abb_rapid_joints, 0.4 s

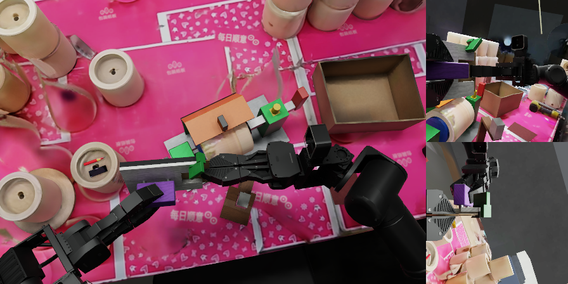R joints 13 -31 4 -134 -47 31 48, 325 11 342, 16 99 5, 94 -14 -32, 2. L joints 44 63 33 -136 -9 -33 -25, 301 118 361, 41 -89 -22, -31 9 -95, 24. Camera 213 28 1021, 24 -6 -97, -25 -97 0
T_ROB_R: MoveAbsJ [13.2,-30.6,4.3,-134.0,-47.4,31.2,47.5], vmax, fine, tool0;
T_ROB_R: g_MoveTo 1.9;
T_ROB_L: MoveAbsJ [43.9,63.0,33.0,-135.8,-9.1,-33.2,-24.7], vmax, fine, tool0;
T_ROB_L: g_MoveTo 24.0;

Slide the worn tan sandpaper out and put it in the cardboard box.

T_ROB_R: MoveAbsJ [16.2,-32.5,0.1,-134.3,-48.9,30.1,50.0], vmax, fine, tool0;
T_ROB_R: g_MoveTo 0.0;
T_ROB_L: g_MoveTo 0.0;
